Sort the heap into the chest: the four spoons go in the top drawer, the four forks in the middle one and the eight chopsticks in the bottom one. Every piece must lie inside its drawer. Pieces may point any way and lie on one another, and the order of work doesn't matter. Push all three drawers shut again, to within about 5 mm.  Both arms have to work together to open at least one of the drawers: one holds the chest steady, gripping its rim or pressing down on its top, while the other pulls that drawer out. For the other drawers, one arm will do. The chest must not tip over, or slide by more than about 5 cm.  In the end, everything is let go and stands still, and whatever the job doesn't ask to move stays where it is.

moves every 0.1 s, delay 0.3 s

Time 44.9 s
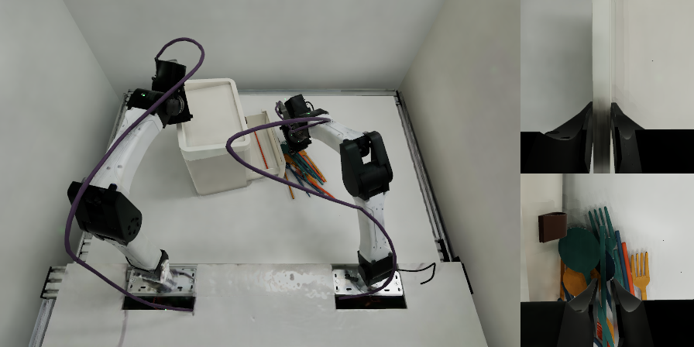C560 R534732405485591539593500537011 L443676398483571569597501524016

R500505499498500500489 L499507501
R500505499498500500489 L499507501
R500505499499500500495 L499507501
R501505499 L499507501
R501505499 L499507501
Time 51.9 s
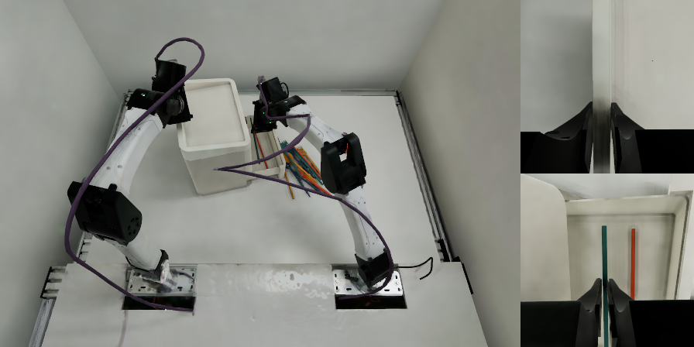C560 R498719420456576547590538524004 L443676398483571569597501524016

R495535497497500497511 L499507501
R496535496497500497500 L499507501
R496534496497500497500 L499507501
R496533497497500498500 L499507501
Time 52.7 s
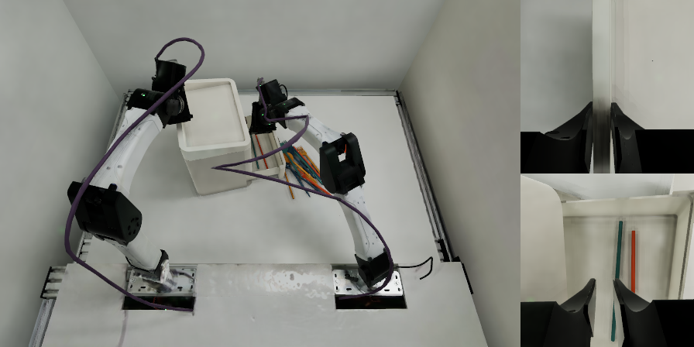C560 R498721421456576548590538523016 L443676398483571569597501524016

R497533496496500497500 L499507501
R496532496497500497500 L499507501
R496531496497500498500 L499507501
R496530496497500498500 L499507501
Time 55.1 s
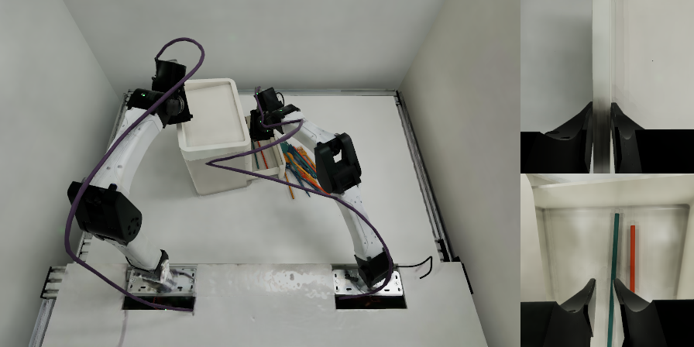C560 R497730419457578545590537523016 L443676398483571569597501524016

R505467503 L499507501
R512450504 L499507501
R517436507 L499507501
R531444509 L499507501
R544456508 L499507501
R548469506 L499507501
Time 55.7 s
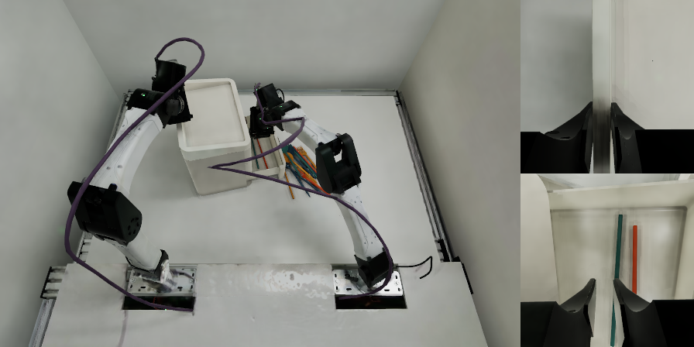C560 R497724420457578545590537523016 L443676398483571569597501524016

R550469505501496500500 L499507501
R546463504505491502500 L499507501
R534461500507490503500 L499507501
R522459497511484505500 L499507501
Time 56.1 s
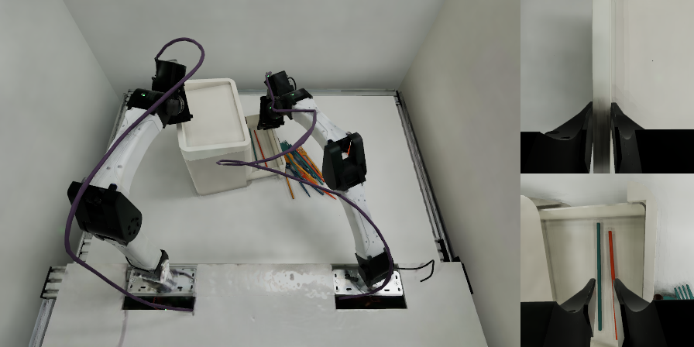C560 R507718424460580545592536518016 L443676398483571569597501524016

R513461497514481506500 L499507501
R500462494517476508500 L499507501
R491459493519473509500 L499507501
R485456493521472510500 L499507501
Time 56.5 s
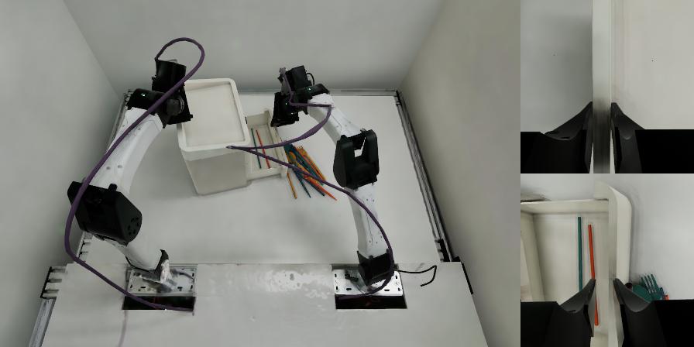C560 R518715424456579543590536524016 L443676398483571569597501524016

R483454494522472511500 L499507501
R482454493522472511516 L499507501
R481455491522472511516 L499507501
R481456490522473511512 L499507501
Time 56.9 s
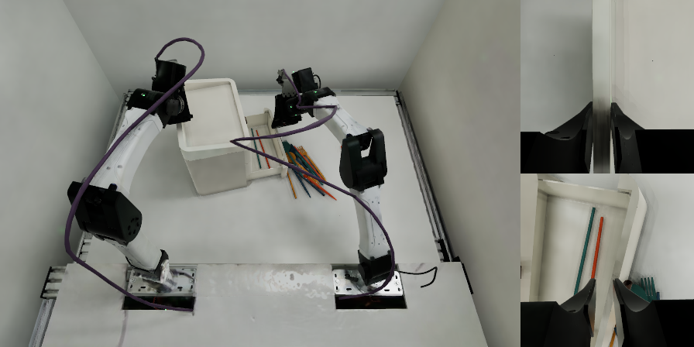C560 R517713422444572540581538545016 L443676398483571569597501524016

R481457488522473511500 L499507501
R481456488522472511500 L499507501
R481455488522472511500 L499507501
R480455486522472511500 L499507501
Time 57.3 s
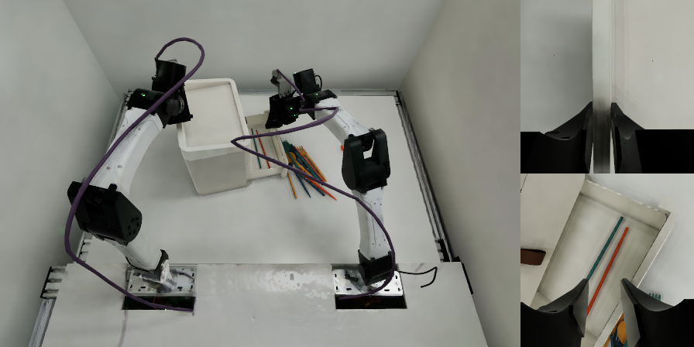C560 R512709419430563535566536566032 L443676398483571569597501524016

R480456485521472511500 L499507501
R479456484521471512500 L499507501
R477456483521471512500 L499507501
R481460486517477510500 L499507501
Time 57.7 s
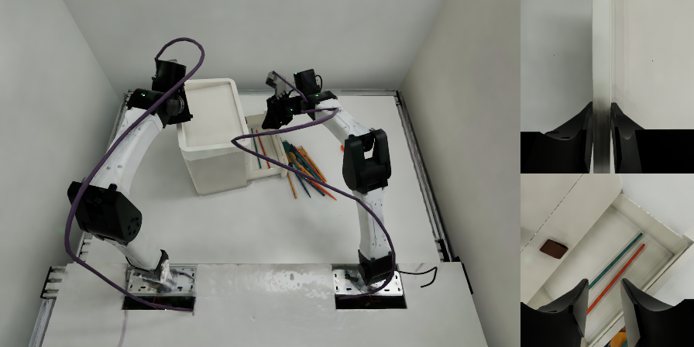C560 R508705417420554527548530583032 L443676398483571569597501524016

R483466485515478509500 L499507501
R485474484512480508500 L499507501
R487477485511480507500 L499507501
R489483487507484506500 L499507501
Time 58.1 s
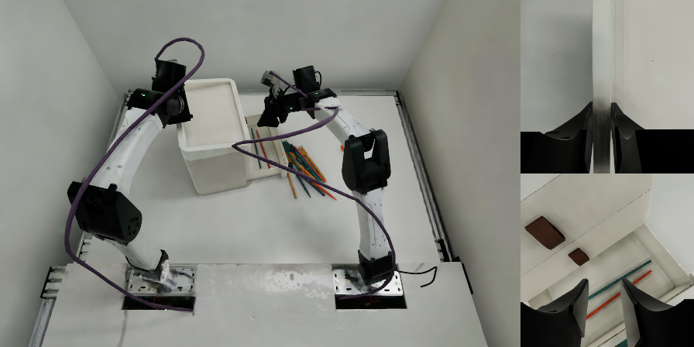C560 R503698415412544517528518594032 L443676398483571569597501524016

R490488487506485505500 L499507501
R491491486504486505500 L499507501
R491490486505485505500 L499507501
R490488486505485505500 L499507501
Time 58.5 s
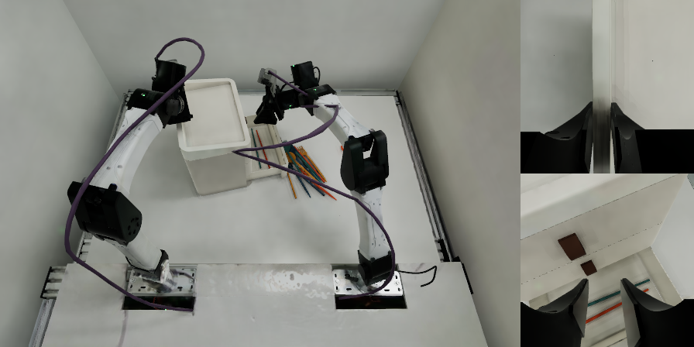C560 R500693414408539510515509599032 L443676398483571569597501524016

R491488486505486505500 L499507501
R494490486503488504500 L499507501
R496492487501491504500 L499507501
R498493489499493503500 L499507501
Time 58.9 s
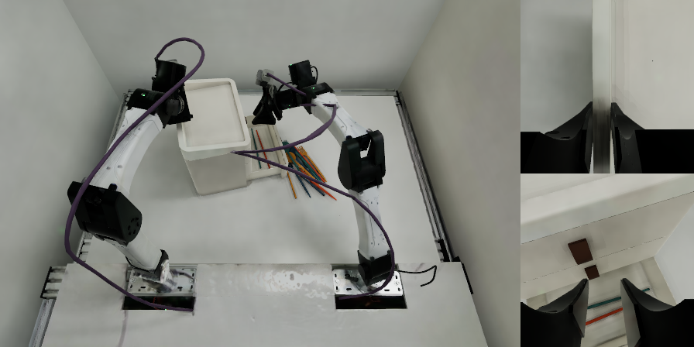C560 R498692413407537504506504600032 L443676398483571569597501524016

R498493490499494503500 L499507501
R498493491498495503500 L499507501
R498493492499495504500 L499507501
R497492492499495504500 L499507501
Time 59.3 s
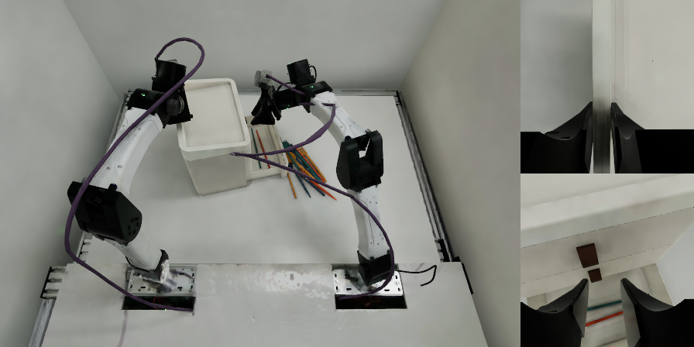C560 R497692412407536501501501600032 L443676398483571569597501524016

R497492492499495504500 L499507501
R498493492499495504500 L499507501
R498493492499495504500 L499507501
R498493492499495504500 L499507501
R498493492499495503500 L499507501
R498493492499495503500 L499507501
R498493493499496503500 L499507501
R498494494499496503500 L499507501
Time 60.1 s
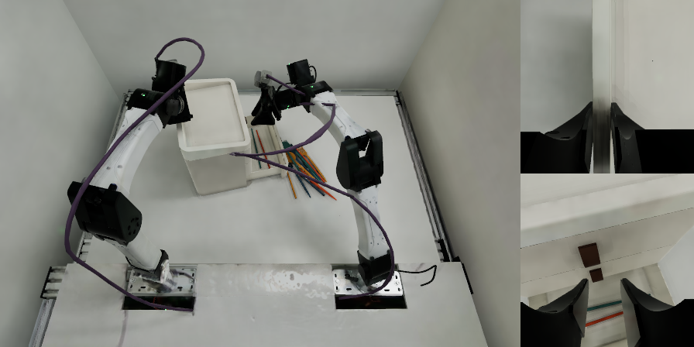C560 R497692411407536500501502600032 L443676398483571569597501524016

R498494495499497502500 L499507501
R498494495499497502500 L499507501
R499495495499497502500 L499507501
R499495495499497502500 L499507501
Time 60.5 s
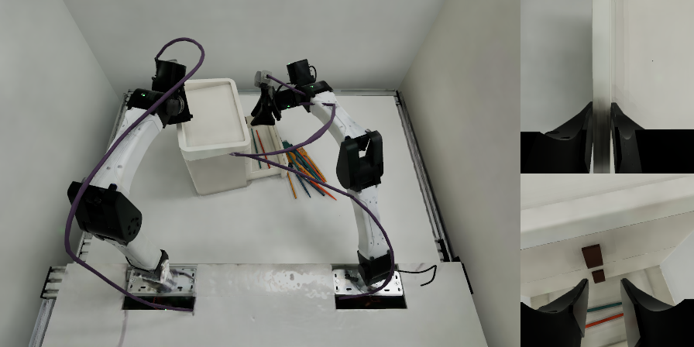C560 R497692411406535499499502600032 L443676398483571569597501524016

R499495495499497502500 L499507501
R499495495499497502500 L499507501
R499495495499497502500 L499507501
R499495496499497502500 L499507501
R499496497 L499507501
R500498498 L499507501
L499507501
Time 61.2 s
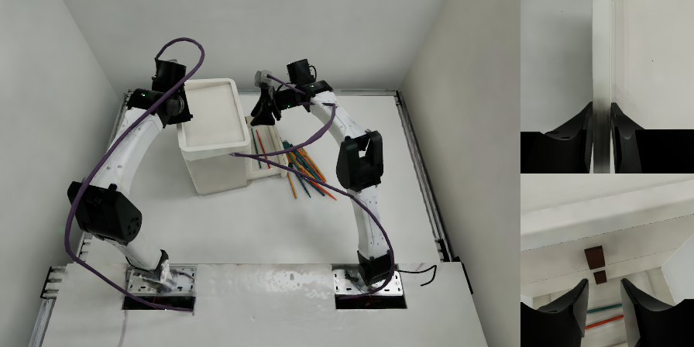C560 R496691410406534497498502600032 L443676398483571569597501524016

L499507501
L499507501
R498501499 L499507501
R495501499 L499507501
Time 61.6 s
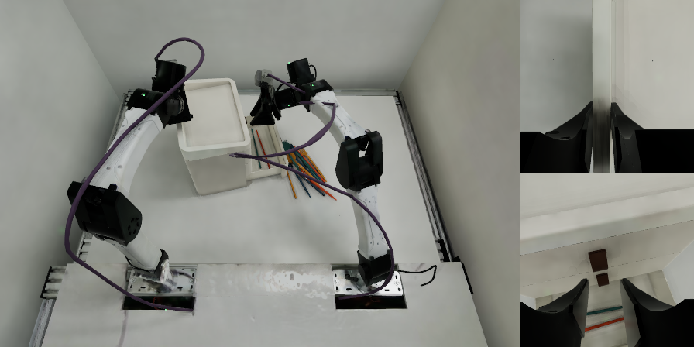C560 R496690409406533496496503600032 L443676398483571569597501524016

R494501499 L499507501
R491501498 L499507501
R490501498 L499507501
R491501499 L499507501
R491502500 L499507501
R491503500 L499507501
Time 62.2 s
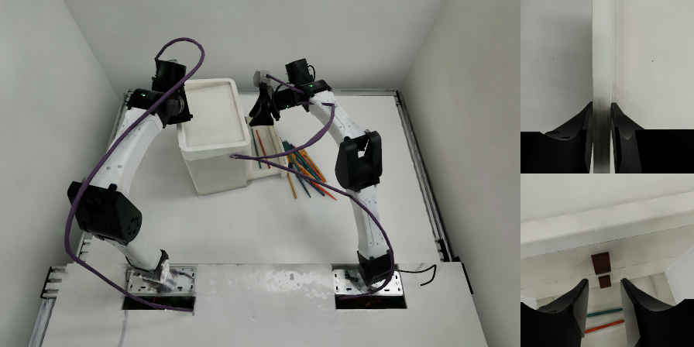C560 R495690409406533495495503600032 L443676398483571569597501524016

R493503501 L499507501
R493504500 L499507501
R492506500499503499500 L499507501
R494506501499503498500 L499507501
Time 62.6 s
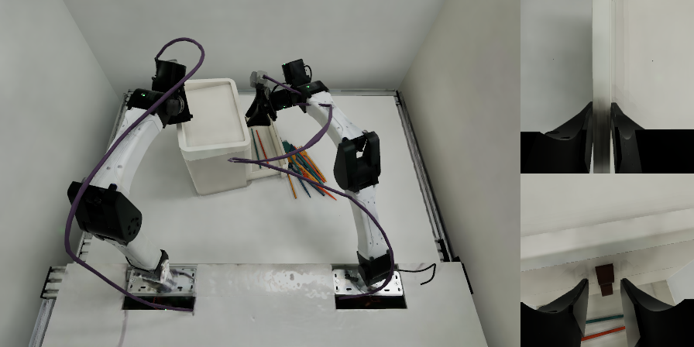C560 R492689408406532494494502600032 L443676398483571569597501524016

R493507501499503498500 L499507501
R491505500499503498500 L500507501
R490505500500503498500 L499507501
R490505500500503498500 L499507501
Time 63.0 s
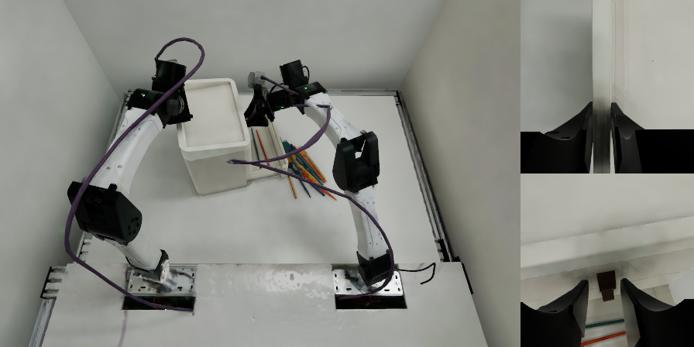C560 R491690407405532494494502600032 L443676398483571569597501524016

R500500500500500500500 L499507501
R500500500 L499507501
L500507501
L499507501
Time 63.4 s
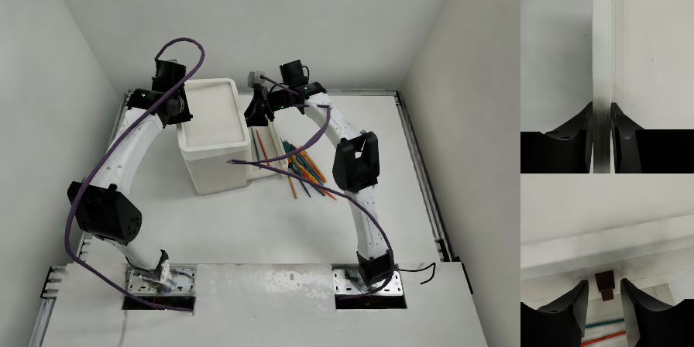C560 R491690408406532494495503600032 L443676398483571569597501524016

R498502500500501499500 L499507501
R498503500501502499500 L499507501
R498503500 L500507501
R498503500 L499507501
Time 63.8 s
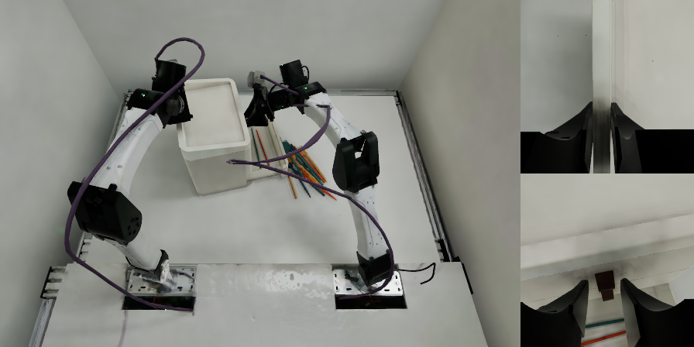C560 R491690408406532494495503600032 L443676398483571569597501524016

R498501500501502499468 L499507501
R498500500501502499468 L500507501
R499499500501502499480 L500507501
R499498500501502499482 L499507501
R499498500501502499482 L499507501
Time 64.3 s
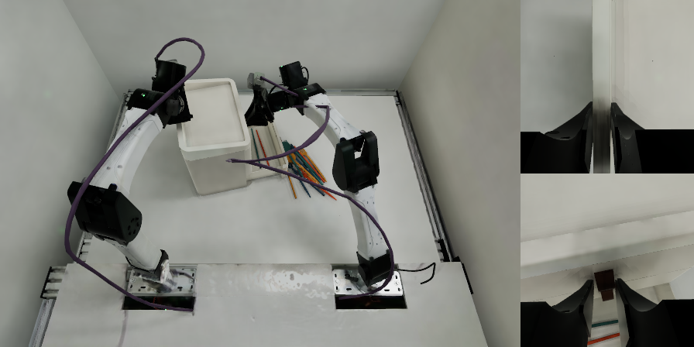C560 R491691408406532494495503600020 L443676398483571569597501524016

R499499500501502499482 L499507501
R503498501 L500507501
R507498502 L500507501
R513499503 L500507501
R519499505 L499507501
R528499506500504499490 L499507501
R536499508500504499490 L499507501
R543499509500506498490 L500507501
R545498510499507498490 L500507501
R546498511499508497490 L499507501
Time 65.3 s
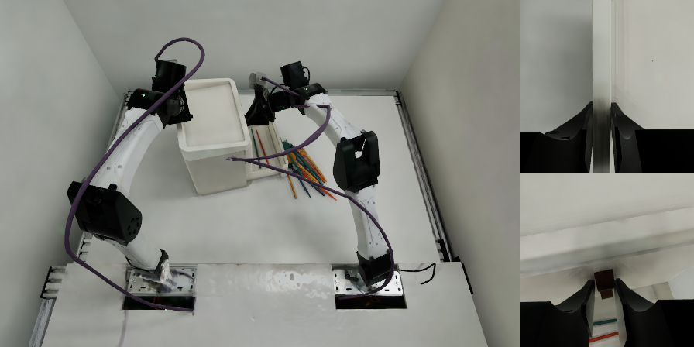C560 R492691408405532494494502600019 L443676398483571569597501524016

R546498511499509496490 L499507501
R537498509499508496490 L499507501
R536498509499508496490 L499507501
R535498509499508495490 L499507501
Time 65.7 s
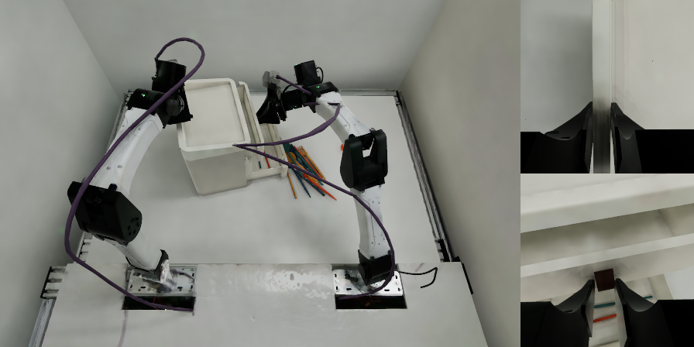C560 R501691410405530495496501600019 L443676398483571569597501524016

R535498509499509495490 L500507501
R531498508499508495490 L499507501
R529498508499508495490 L499507501
R527498508500508495490 L499507501
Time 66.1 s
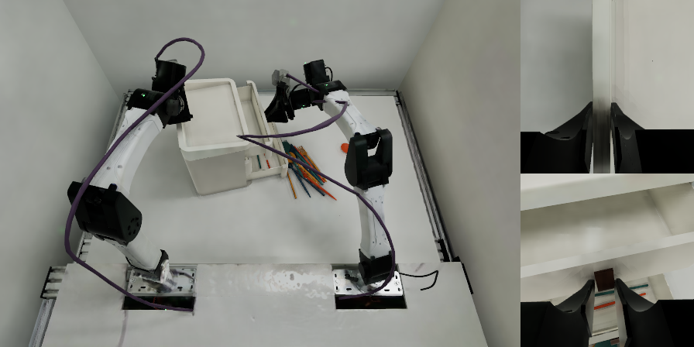C560 R508691412404529497497501600019 L443676398483571569597501524016

R527498508499508495490 L499507501
R528498508499509494490 L500507501
R528498508499509494490 L499507501
R528498508499509494490 L499507501
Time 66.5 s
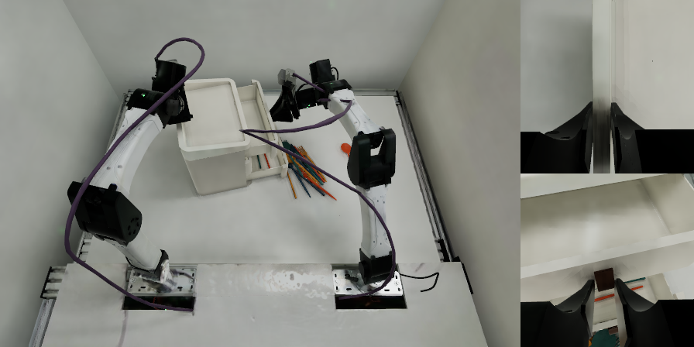C560 R511691412404528498498502600019 L443676398483571569597501524016

R526498508499509494490 L499507501
R524498507499508494490 L500507501
R522498507500508494490 L499507501
R520498506500508494490 L499507501
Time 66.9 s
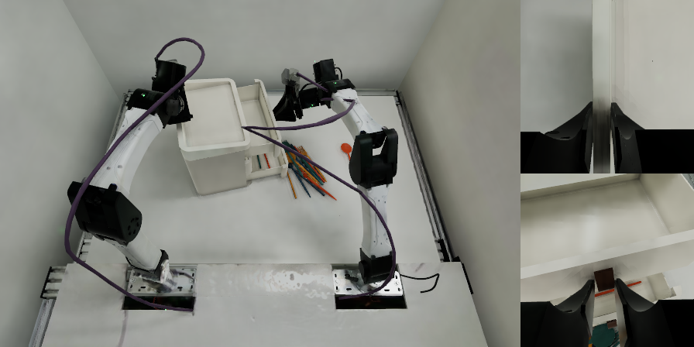C560 R514691413404528499499502600019 L443676398483571569597501524016

R519498506499508494490 L500507501
R519498506499508494490 L499507501
R519498506500508494490 L499507501
R519498506500508494490 L499507501
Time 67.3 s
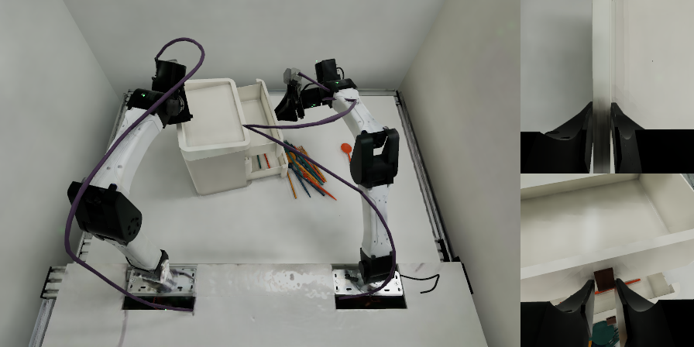C560 R515691413404528499500502600019 L443676398483571569597501524016

R519498506499508494490 L499507501
R519498506499508494490 L499507501
R519498506499508494490 L500507501
R519498506500508494490 L499507501
R519498506500508494490 L499507501
R517498505499507494490 L499507501
R514497504500506495490 L500507501
R512497504500506495490 L500507501
R512497504500506495490 L499507501
R512497504500506495490 L499507501
R512497504500506495490 L499507501
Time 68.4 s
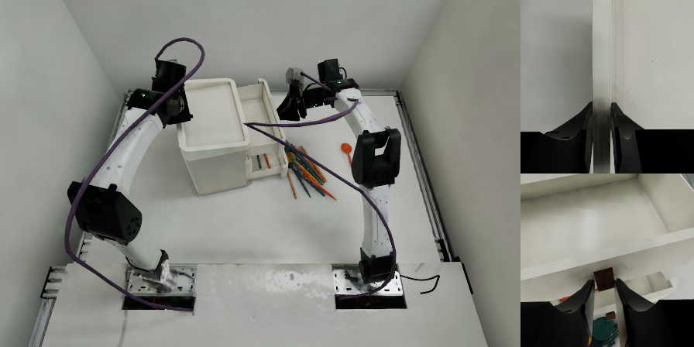C560 R517691414404529500501502600019 L443676398483571569597501524016

R511497504500506495490 L499507501
R511497503500505496490 L500507501
R508497503500504497490 L500507501
R505498502500503498490 L499507501
R503498502 L499507501
R503498502 L500507501
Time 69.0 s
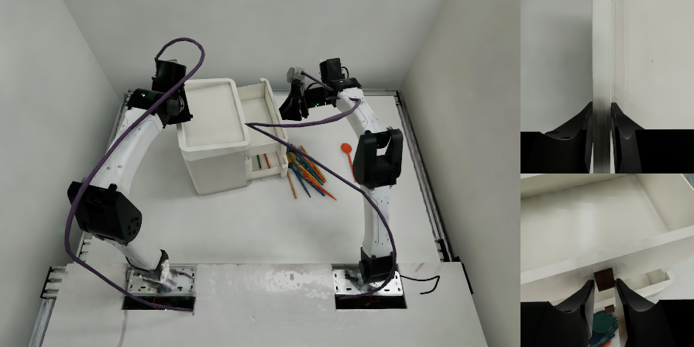C560 R519691414405531503504502600019 L443676398483571569597501524016

R503498502 L499507501
R503498502 L499507501
R502498502500502499516 L499507501
R503498502500502499516 L500507501
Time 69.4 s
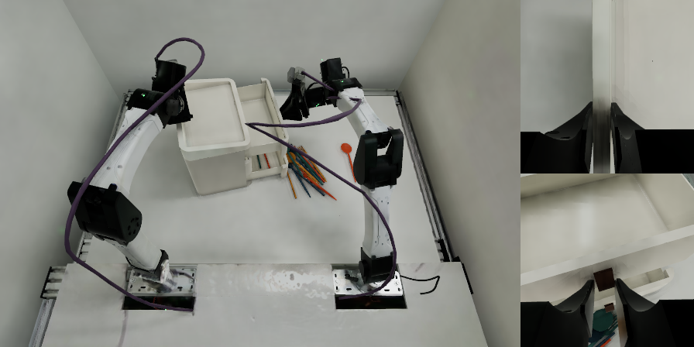C560 R519691414405532504505502600019 L443676398483571569597501524016

R502498502500501499515 L500507501
R499496499 L500507501
R494495496501497502500 L500507501
R491493495501496503500 L500507501
R490493496502496503500 L499507501
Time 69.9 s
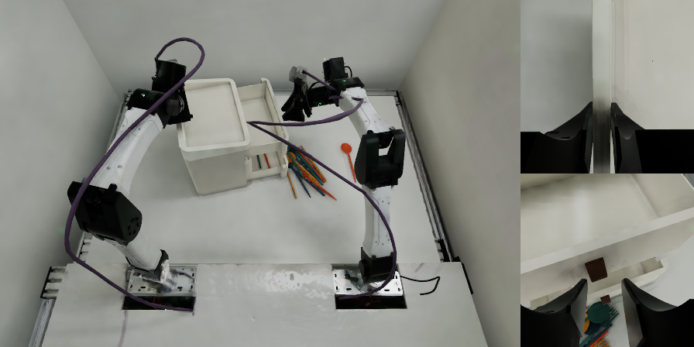C560 R522692416407535508509503600034 L443676398483571569597501524016

R505488495501500502500 L499507501
R519484495500504502500 L499507501
R524482494500505502500 L500507501
R528487493498510499500 L500507501
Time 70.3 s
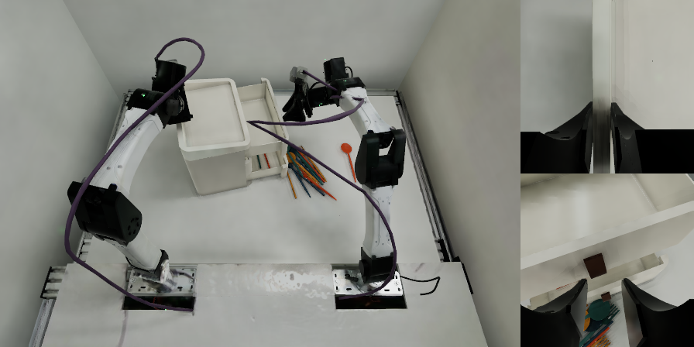C560 R522692416407536508510504599034 L443676398483571569597501524016

R526496491496513497500 L499507501
R523507488493516494500 L500507501
R522511490493518493500 L499507501
R523511494493519492500 L500507501
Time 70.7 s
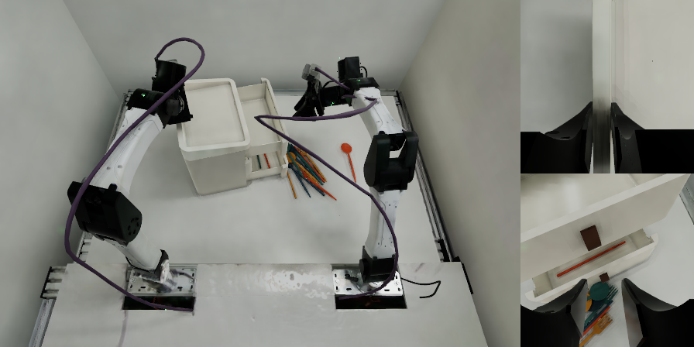C560 R533690415410539517521506598034 L443676398483571569597501524016

R525511496494520492500 L500507501
R527512497494521492500 L500507501
R527513496493521492500 L500507501
R527513496493521492500 L499507501
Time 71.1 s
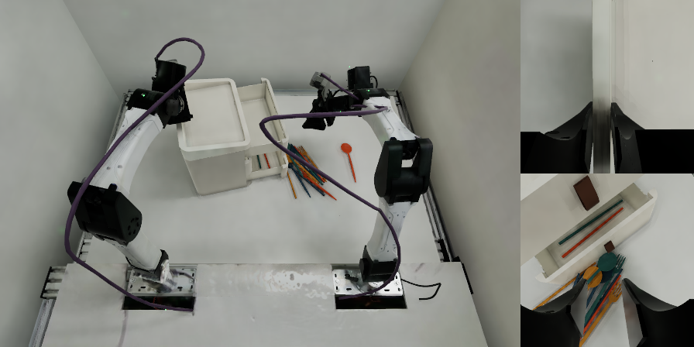C560 R542695409419550529540514590034 L443676398483571569597501524016

R527513496493520491500 L500507501
R528514496493520491500 L500507501
R528515495492521491500 L500507501
R528516494492521491500 L499507501
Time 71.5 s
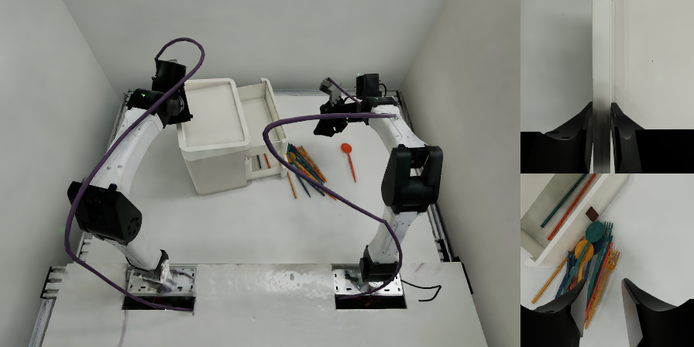C560 R552699406433562540561517577034 L443676398483571569597501524016

R528517493491521491500 L499507501
R529517492491521491500 L500507501
R529517492491521491500 L500507501
R529518490490521491500 L500507501
